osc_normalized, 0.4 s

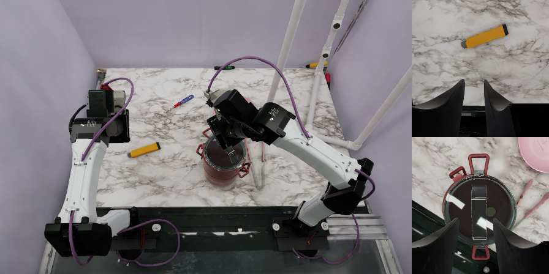R 227 -22 269, 48 35 -80, 59 -81 1, 46. L 259 311 225, 57 1 -82, 2 -100 0, 25. Camera -169 51 972, 49 -2 -87, -1 -100 1

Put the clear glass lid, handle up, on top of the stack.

[0.002, 0.001, -0.001, 0.001, 0.004, 0.000, -0.07, 0.000, 0.000, 0.000, 0.000, 0.000, 0.000, 0.40]
